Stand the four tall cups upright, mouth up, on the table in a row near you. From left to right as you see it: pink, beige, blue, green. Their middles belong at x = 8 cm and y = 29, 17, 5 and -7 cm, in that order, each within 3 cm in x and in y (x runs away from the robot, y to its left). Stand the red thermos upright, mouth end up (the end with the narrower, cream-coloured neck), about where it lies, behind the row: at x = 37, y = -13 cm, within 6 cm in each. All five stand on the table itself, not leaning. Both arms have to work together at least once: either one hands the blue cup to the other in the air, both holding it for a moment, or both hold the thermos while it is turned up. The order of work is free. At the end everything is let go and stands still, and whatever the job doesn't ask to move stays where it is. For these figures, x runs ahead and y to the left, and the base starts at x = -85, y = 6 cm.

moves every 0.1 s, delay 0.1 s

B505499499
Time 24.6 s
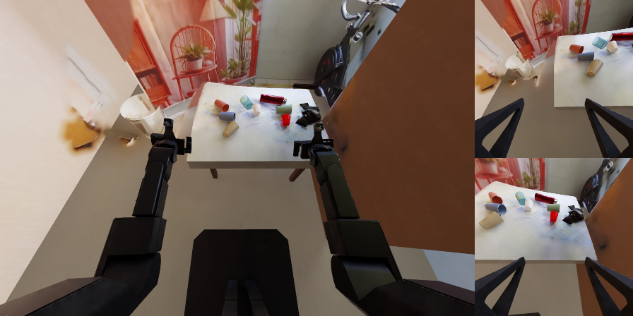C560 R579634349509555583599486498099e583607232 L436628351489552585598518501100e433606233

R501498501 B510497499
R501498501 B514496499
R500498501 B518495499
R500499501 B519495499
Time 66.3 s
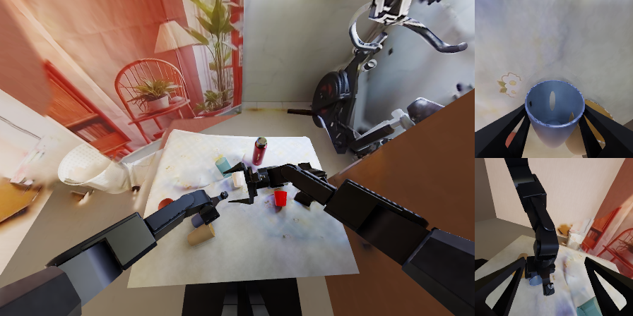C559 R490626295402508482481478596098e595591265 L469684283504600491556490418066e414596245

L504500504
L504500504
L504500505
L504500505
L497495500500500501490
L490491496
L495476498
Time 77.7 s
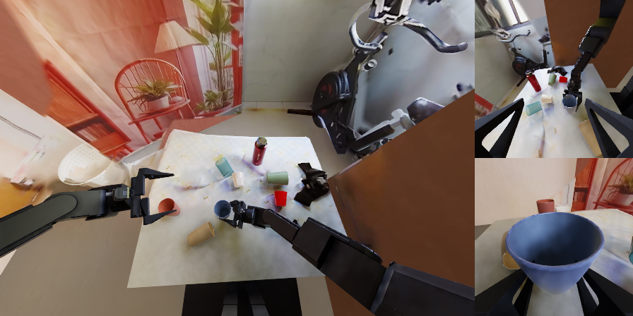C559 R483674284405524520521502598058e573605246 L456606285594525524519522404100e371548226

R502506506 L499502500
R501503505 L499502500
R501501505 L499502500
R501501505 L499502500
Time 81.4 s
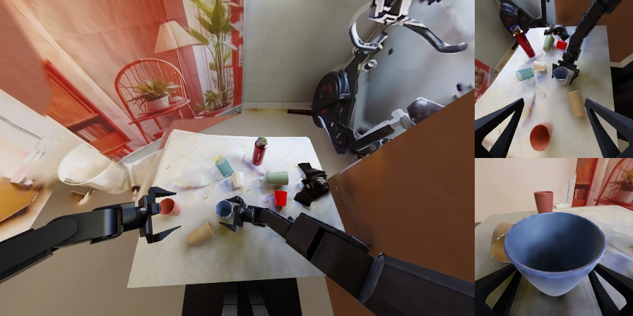C559 R483679285405525519520500598098e568605251 L453623276570564531527516405100e371548222

R509500500500500499500 L512524485493495511500
R517499497500501498500 L513525484493495511500
R527489500 L514524486494495511493
R539486499 L513525487494496512493
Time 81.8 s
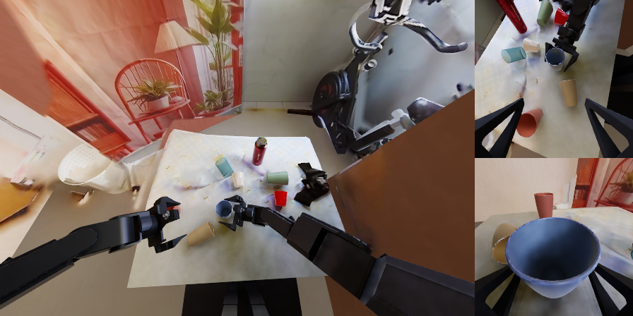C559 R484677285405526518519500598098e572604250 L455636270550582528534511407098e375557219

R550480506502501496500 L513524488494496511500
R555474513504500494500 L512523492494496512500
R559470521506499490500 L510523495494496513500
R562472524506499486500 L509524498495495513500
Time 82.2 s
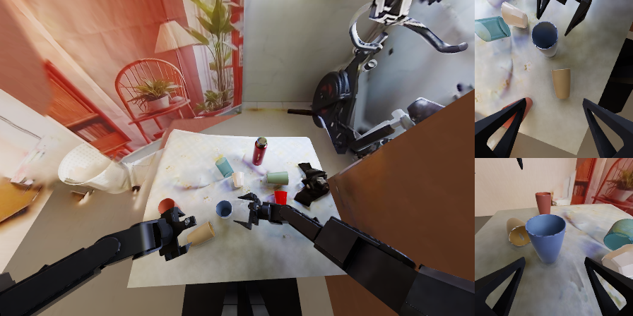C559 R502671287408534518518498598098e590601245 L457646263530593520538508408093e382569217

R561472528506499486500 L508524497495495513500
R561476531506499485500 L509524496494495513500
R561479537505499484500 L508523499495496511500
R562479545504500483500 L508522500497497509500
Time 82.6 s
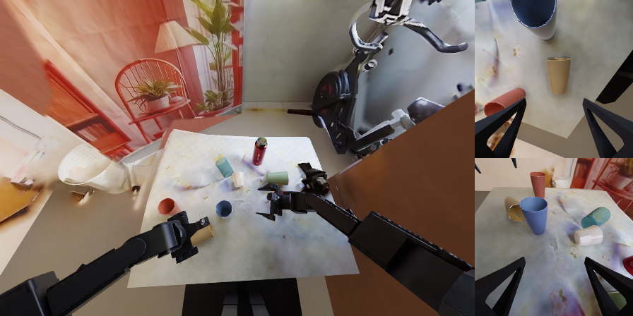C559 R526664295417554516513490599098e607591245 L458655260509599512543507410093e390579216

R562483548503500481500 L504520499498498507500
R561487546502500480500 L506519498499499504500
R556493544500500480500 L504514501
R554500542498501480500 L505511501
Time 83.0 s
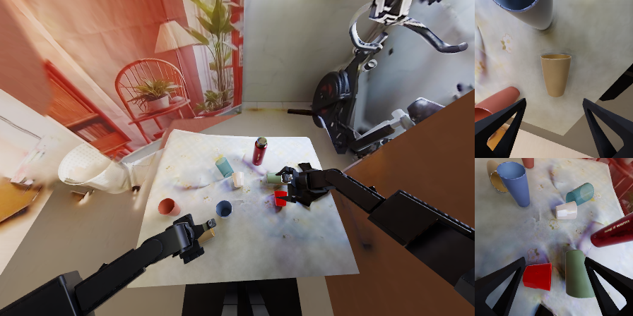C559 R547659310434574514506486599098e616582253 L459662258500600509546508411093e396585216

R546508534497502483500 L503506503
R538514525496501486500 L503503504
R525516513497501492500 L504502504
R512513510499501497500 L504502504
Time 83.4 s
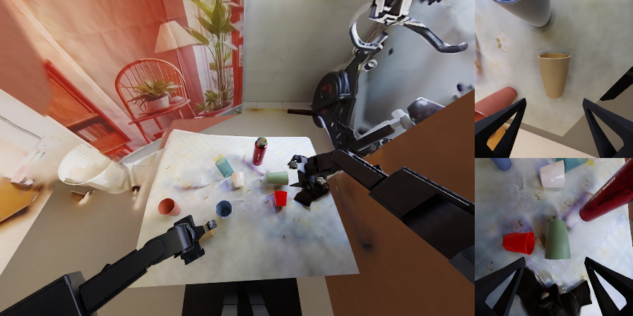C559 R562660322451586512503489599098e616577263 L459663258499600509546508411093e397586216

R504509503 L504502504
R504505502 L504502504
R502501502 L504502504
R502501502 L503501504
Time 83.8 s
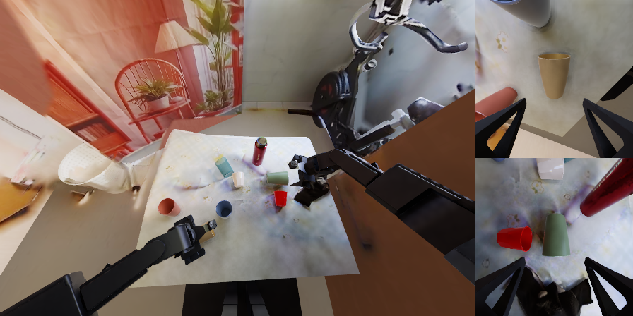C559 R564664324452587511504490599098e614577266 L459664258499600509545508411093e397586216

R502501502 L501500503
R502501502
R502501502
R502501502
R502501502
R502501502
hold
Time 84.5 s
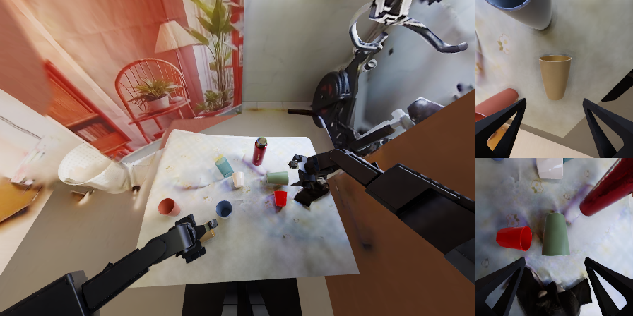C559 R564664324453587511504490599098e614577266 L460663259499600510545509411093e397586216

hold
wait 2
R498504501 L501506500500500500507
R496507501 L501511500500499501507
R492513502 L499519498499499502505
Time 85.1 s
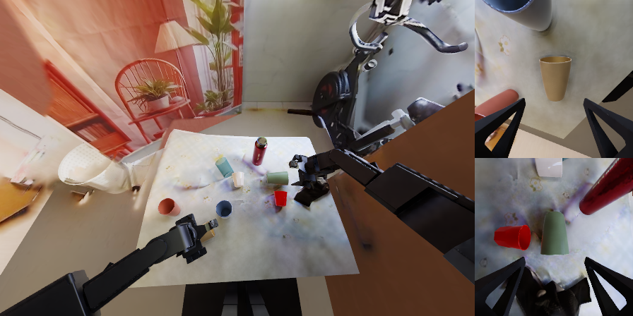C559 R565664324453588511504489599098e613577267 L460664259499599510545510411097e398587217

R490518502500499501500 L499524497499499502500
R489521502 L497525497498499503500
R491522501500500501500 L497524497498499502500
R494521502 L497522499
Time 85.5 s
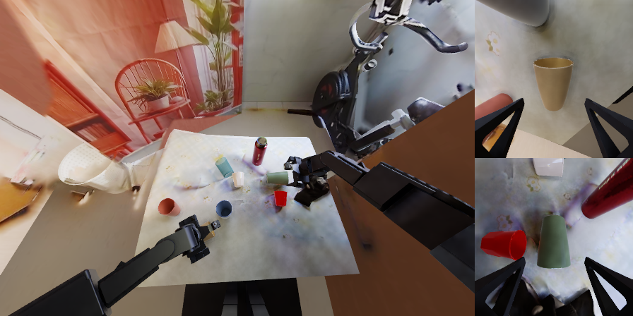C559 R561670326452587511503489599098e609579269 L461671259497599510546510412099e401590217

R496520500 L495521498
R497518501 L496519499
R496516501 L496517499
R497514501 L497515499
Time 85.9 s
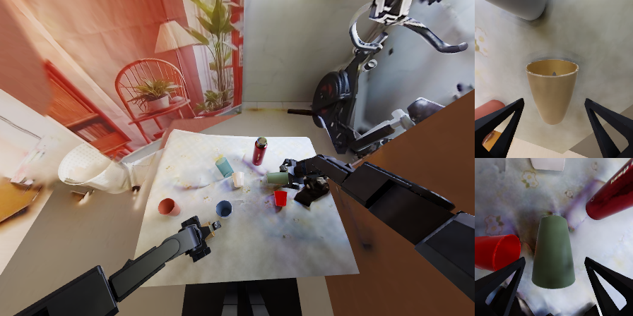C559 R557678327451586512503488599098e602581273 L460679259497599510546510412099e404592218

R498513500 L497514499
R499511500 L497512499
R500509500 L497510500
R500507500 L497508499
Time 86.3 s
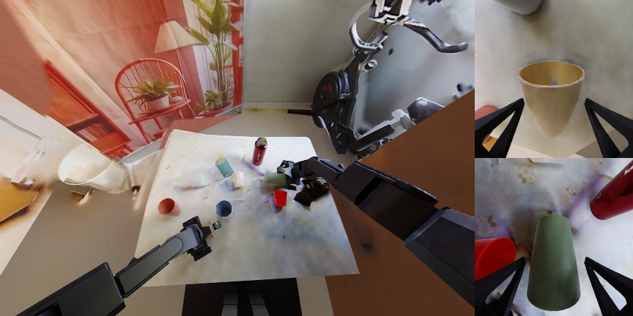C559 R556682327451587512503488599098e597583276 L460683260497600509546510412099e406593219

R500505501 L498507499
R500503500500500500460 L498505499500499501460
R500502500500500500460 L498503499500499501460
R500501500500500500460 L499502498499500501460
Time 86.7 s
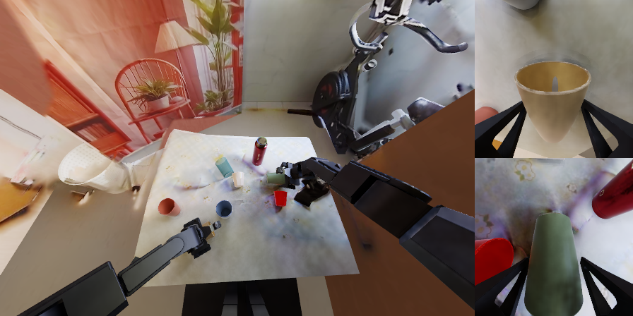C559 R556684327452587512503488599076e595583277 L460685260496599510547510412075e406594220

R500501500500500500460 L499502498499500501460
R500501500500500500460 L499502499500500500460
R500501499500500500460 L499502498500500500460
L498502498499500500460
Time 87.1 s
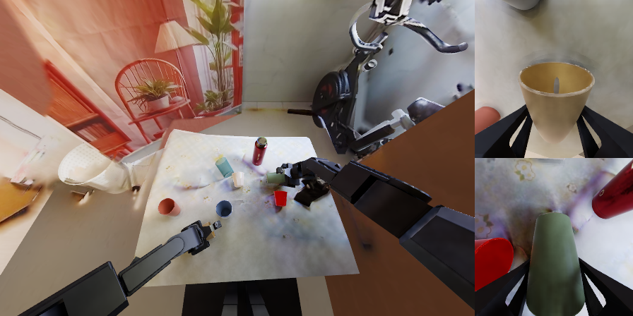C559 R556684327452587512503488599068e595583277 L460685260496599510547511412060e407594220

L499502497
L498502498
L498502498
L498502498
R507497495499501499490 L493498494499500501490
R514494491 L487494490498500502490
R508481494501500498490 L490482492
R505473496501498496490 L495471494
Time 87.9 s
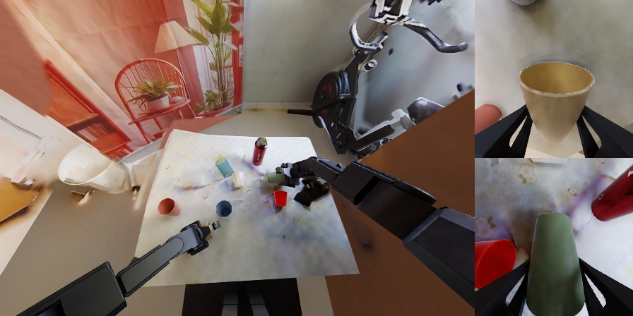C559 R557682326454588511502489599068e598582276 L458683259493599509546511412060e405593219

R489467499506491494490 L502468501504499494490
R481468501509487490490 L502469505508499491490
R476472493509484489490 L495477502510498488490
R480478489510482486490 L496483504513498484490
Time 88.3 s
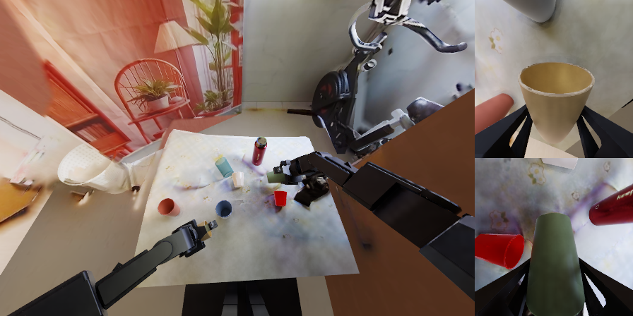C559 R554671326467594512488483598068e604581271 L459672260502599517548514413060e399588216

R481484484510481485490 L491490504513496485490
R481488478509482485490 L490494507513495485490
R479492474509482485490 L489499508513494485490
R475494473510481486490 L487504509512492486490
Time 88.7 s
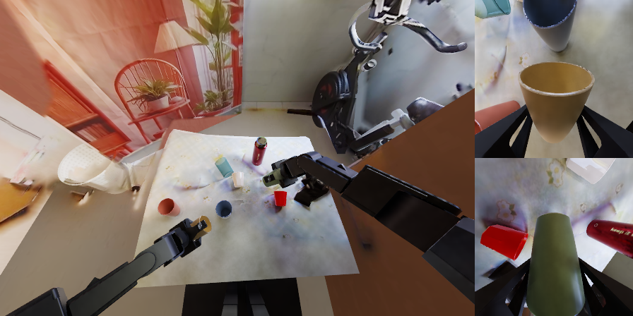C559 R548665321488597521459476588068e604582271 L460667266527588539556519419060e394582210

R471497471510481487490 L486509507510491487490
R465498470510481488490 L488510508511491487490
R464500468510482488490 L492511510511490486490
R467501468511482488490 L494512509510489485490
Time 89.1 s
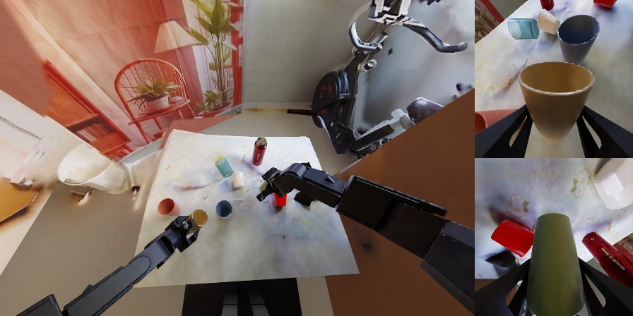C559 R541664313505593536433476570068e599586269 L457667273541569560569520430060e395582206

R469503468510482488490 L493512509511489486490
R471503468510483487490 L492512510511488487490
R473503470512484487490 L493512511511488487490
R474505470512484488490 L494510514512488487490
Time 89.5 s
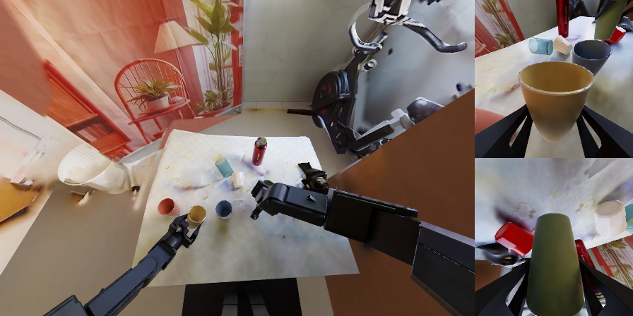C559 R532664305514581556414482548068e590591268 L458668277545545577582514444060e402588204

R478507471511484487490 L493510516512487487490
R481508474512485486490 L494510514512488487490
R485510476511488487490 L495511511510489489490
R488512475509490488490 L494512511508490491490
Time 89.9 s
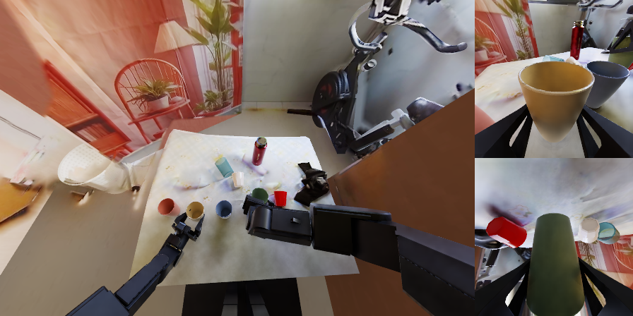C559 R523663297514564575403492525068e581597265 L458669284539517590591506459060e413595206

R490512479505494492490 L494512511504493494490
R491513481501498496490 L494513511501496498490
R494509487 L493509509
R496509489 L494509506
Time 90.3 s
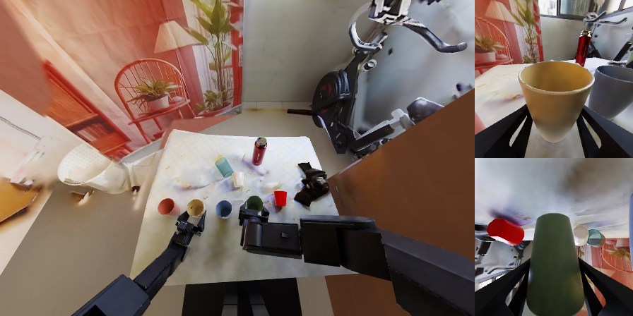C559 R519666290514557581401499517068e574600261 L459672288534508594594501466060e419600211

R499507493 L496505502
R499504495 L496503500
R499503496 L497501500
R499503496 L497501500
